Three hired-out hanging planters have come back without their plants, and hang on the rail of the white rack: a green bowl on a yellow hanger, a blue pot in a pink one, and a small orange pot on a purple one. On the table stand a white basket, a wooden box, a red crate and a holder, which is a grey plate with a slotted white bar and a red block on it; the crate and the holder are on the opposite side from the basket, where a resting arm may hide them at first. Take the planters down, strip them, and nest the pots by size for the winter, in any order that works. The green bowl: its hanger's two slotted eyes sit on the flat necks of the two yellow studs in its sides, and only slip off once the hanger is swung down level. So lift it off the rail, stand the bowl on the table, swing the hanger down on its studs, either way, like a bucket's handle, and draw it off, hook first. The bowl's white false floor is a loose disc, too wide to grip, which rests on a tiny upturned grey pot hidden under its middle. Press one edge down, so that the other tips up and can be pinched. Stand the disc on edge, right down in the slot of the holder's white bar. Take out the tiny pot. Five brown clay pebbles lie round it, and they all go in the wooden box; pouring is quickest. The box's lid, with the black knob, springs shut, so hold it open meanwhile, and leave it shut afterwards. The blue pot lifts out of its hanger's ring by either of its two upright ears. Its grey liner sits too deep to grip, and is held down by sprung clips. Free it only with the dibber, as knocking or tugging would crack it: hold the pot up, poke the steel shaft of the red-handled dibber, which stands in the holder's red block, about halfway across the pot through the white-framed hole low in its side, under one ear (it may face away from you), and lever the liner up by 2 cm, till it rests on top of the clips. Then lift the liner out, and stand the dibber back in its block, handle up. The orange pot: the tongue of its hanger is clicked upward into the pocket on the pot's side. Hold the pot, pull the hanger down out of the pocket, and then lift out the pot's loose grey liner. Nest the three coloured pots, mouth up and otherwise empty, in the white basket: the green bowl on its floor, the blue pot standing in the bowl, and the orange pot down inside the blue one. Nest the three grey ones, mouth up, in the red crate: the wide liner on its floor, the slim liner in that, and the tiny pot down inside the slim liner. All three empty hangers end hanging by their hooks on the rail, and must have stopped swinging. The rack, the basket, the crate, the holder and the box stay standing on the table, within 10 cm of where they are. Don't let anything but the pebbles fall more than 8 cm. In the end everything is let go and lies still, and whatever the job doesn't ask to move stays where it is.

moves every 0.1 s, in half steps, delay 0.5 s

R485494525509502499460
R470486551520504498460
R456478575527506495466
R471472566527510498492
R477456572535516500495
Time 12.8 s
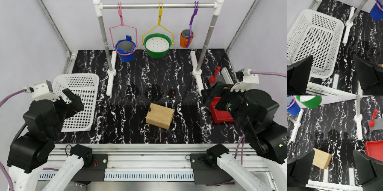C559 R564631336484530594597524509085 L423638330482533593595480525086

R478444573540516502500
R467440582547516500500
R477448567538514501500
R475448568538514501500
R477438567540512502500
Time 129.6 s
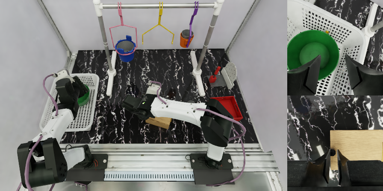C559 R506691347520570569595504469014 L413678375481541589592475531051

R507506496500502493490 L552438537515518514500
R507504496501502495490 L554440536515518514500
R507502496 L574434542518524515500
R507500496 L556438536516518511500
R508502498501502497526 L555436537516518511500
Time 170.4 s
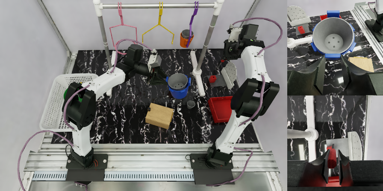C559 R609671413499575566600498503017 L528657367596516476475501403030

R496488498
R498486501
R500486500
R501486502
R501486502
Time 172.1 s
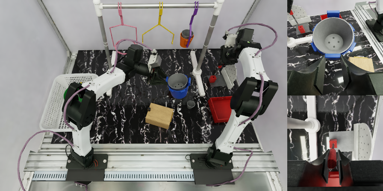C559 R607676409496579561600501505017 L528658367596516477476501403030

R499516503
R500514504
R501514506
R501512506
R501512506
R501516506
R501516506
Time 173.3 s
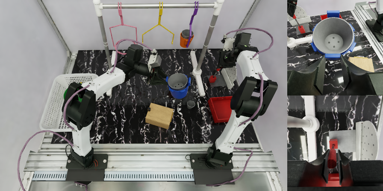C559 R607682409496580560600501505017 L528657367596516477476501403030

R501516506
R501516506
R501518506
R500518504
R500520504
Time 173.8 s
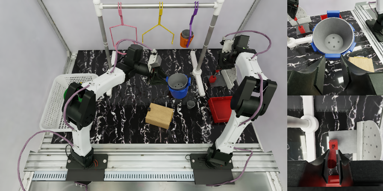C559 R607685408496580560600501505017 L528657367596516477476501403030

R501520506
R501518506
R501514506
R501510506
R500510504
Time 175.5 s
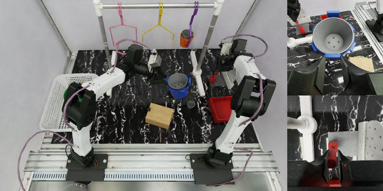C559 R607689409496579561600501505017 L528657367596516477476501403030

R500502496 L506502503510500533490
R500478481 L504526502503500528490
R502452471 L500552504494498525490
R494430455498496501500 L496562505491498519490
R488410440500492500500 L501550509491498512490
R474404432504482500500 L504536511495500508490
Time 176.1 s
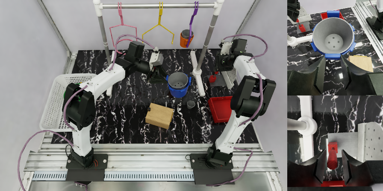C559 R607688410496578562600501505034 L528651366595524478476506403030

R460416424504472500500 L506528510496502505490
R454446423500470500500 L506524510
R450466420497466499500 L504510507
R446472420497464499500 L502496503
R441472421498462501500 L503486501
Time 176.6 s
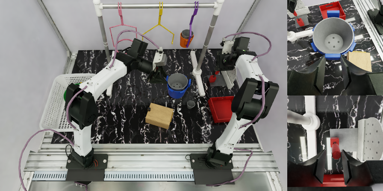C559 R605678405495577564600500507034 L527655366592533478476503403030

R439462420502460499484 L503488501
R437458421503458501484 L500494500
R440462422502460499488 L501496497
R437466421500460500500 L501496497
R436470419498460501500
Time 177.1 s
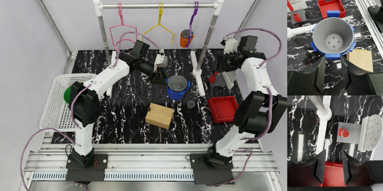C559 R597668392485574565597498524034 L528659367591535477476501403030

R436472419498460501500
R437470417498460501500
R436472415498458501500
R438474416497460502500
R436474415497460502500
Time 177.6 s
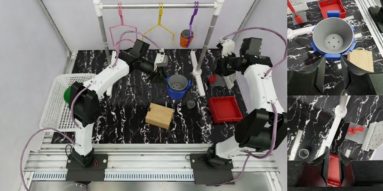C559 R587658381472570565589494544019 L528658367591535477476501403030

R436474415497460502500
R438472418497460502500
R433472421498458501500
R426470425502458499500
R433474438502462499500
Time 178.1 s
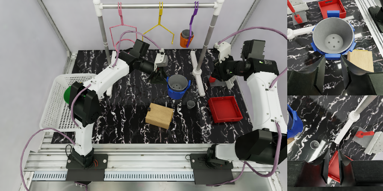C559 R577650369460568562578490562019 L528658367591535477476501403030

R426478446505462497500
R423486453506462494500
R433492465504468495500
R432504475505470492500
R440516489506476490500
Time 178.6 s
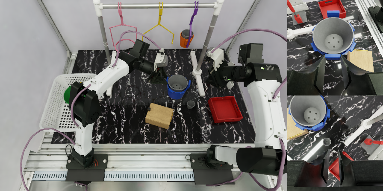C559 R564645357447567552561486578019 L528658367591535477476501403030

R440524496507476489500
R445526505509480488500
R460522515510488489500
R470520520510492489500
R477518520507494491500
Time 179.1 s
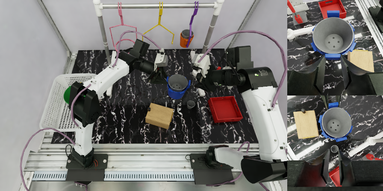C559 R550642350438565543541480589019 L528658367591534477476501403030

R482518520505496492500
R485520518502498492500
R484524516500498493500
R486526515499498491500
R487524517499498491500
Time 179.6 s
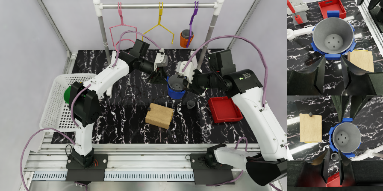C559 R539646349436566539528473592019 L528658367591534477475501403030

R487524517498498492500
R493522516499500494500
R498520513497500495500
R502516511
R503514510
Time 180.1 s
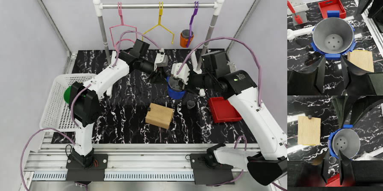C559 R536646350435566539524470592019 L528658367591534477475501403030

R503514510
R503514510
R502512508
R502510508
R502504503
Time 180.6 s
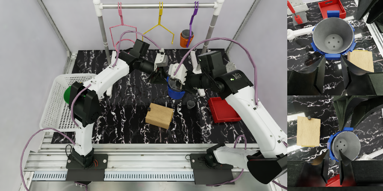C559 R534647351436566538523469592019 L528658367591534477475501403030

hold
hold
hold
hold
hold
hold
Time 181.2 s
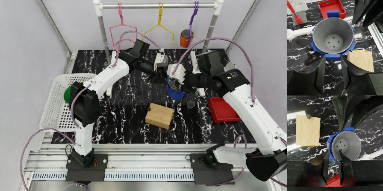C559 R534649352437568537522470593019 L528658367591534477475501403030

hold
R498510501501500497500
R497522502
R498524504
R498530504
R497524506
R495522508
R497514506
R497512506
R500512507
R500518507
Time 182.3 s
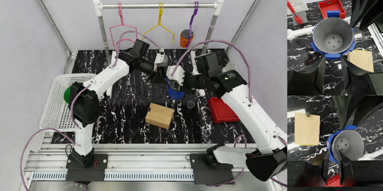C559 R535654352438570537522471593019 L528658367591534477475501403030

R501518506
R499512505
R499504503
R499500503
hold
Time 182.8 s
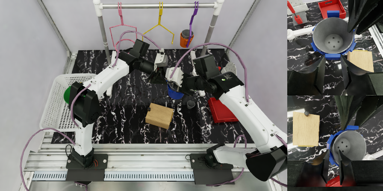C559 R534657353438570537522470593019 L528658367591534477475501403030

hold
hold
hold
hold
hold
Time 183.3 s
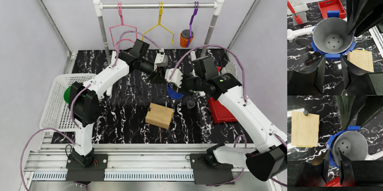C559 R534658354438570537522470593019 L528658367591534477475501403030

R499496498
R499496498
R499496498
hold
hold
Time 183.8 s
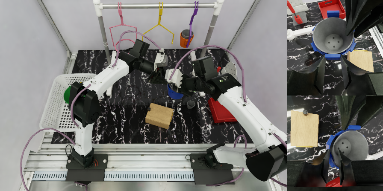C559 R534659354438570537522470593019 L528658367591534477475501403030

hold
hold
R500502500
R500504500
R500504500502500499481
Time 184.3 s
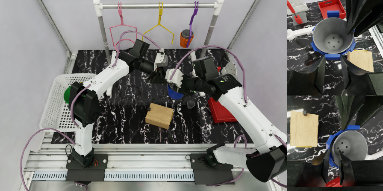C559 R535658354438569538522469593019 L528658367591534477475501403030

R500504500502500499481
R500502500502500499489
hold
hold
hold
hold
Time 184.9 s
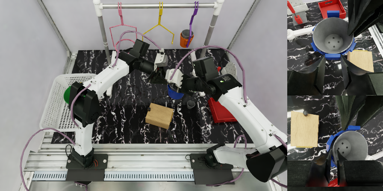C559 R534658354437568538522469593003 L528658367591534477475501403030

hold
R504494500
R509486499
R511478498 L498508501
R512470497 L498516501
R512460497 L501524502
R512452500 L498530504
R512454500 L497530506
R508458498 L498528508
R505464497 L499524510
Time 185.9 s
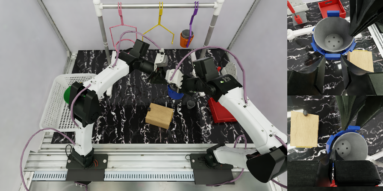C559 R535658353438569537521469593003 L528658367591534477475501403030

R506470499495502499497 L499522510
R504476500494502497497 L499520510
R504480500494502497497 L499512510
R504482500495502499497 L499508510
R505480501 L498504508
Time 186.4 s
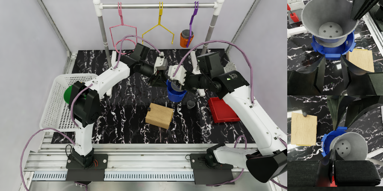C559 R536650353437567539522466592003 L528663366591534476474500403030

R504482502 L498506508
R504486502 L497506506
R502492503 L497506506
R502496503 L497506506
R502494503 L497504506
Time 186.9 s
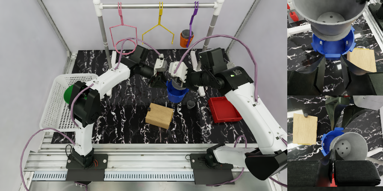C559 R536646353438568539522467592003 L528665366591533476474501403030

R502494503 L497502506
R502494503 L499502505
R501496502 L499502505
L500502504
L500502504
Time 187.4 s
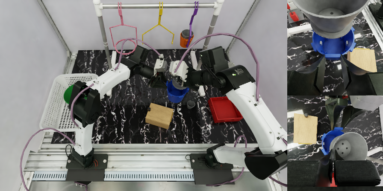C559 R536645353438568539522468592003 L528666366591533476474501403030

L499502503
L499502503
hold
hold
hold
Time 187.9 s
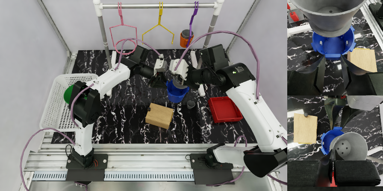C559 R537644353438569538522469592003 L528666366591533476474501403030

hold
L472500507500498500490
L443500513500496500490
L416498515500494500490
L427494511
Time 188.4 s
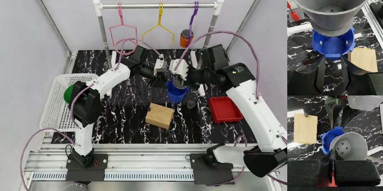C559 R537644353438569538522469592003 L528666367591534477475501403030

L427484502498490501490
L430482488498488501490
L422484481496482505490
R525516499500504500497 L412478492499474505490
R551530495500510500497 L404478506501468506490
R572544492498514501497 L404484510500466507490
R577550485500514500497 L408490510498466508490
